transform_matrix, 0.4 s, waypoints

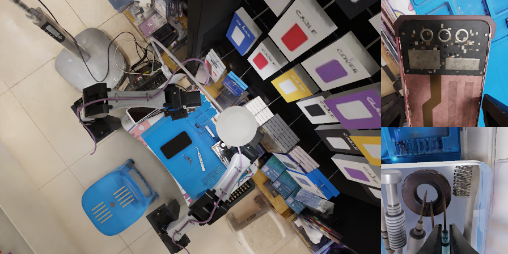R 434 -176 27, -7 8 -99, 100 -3 -7, 6. L 347 113 94, 4 -2 -100, -38 -93 0, 67. Camera 306 -35 1195, 3 4 -100, 82 -58 0
right matrix: 0.035 0.997 -0.067 0.434 0.996 -0.030 0.084 -0.176 0.082 -0.070 -0.994 0.027; gripper: 0.006
left matrix: 0.926 -0.375 0.042 0.347 -0.375 -0.927 -0.021 0.113 0.047 0.003 -0.999 0.094; gripper: 0.067

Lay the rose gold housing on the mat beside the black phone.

right matrix: 0.138 0.990 -0.038 0.429 0.987 -0.134 0.089 -0.177 0.083 -0.049 -0.995 0.066; gripper: 0.002
left matrix: 0.992 -0.110 0.067 0.309 -0.110 -0.994 -0.007 0.086 0.068 0.000 -0.998 0.084; gripper: 0.062
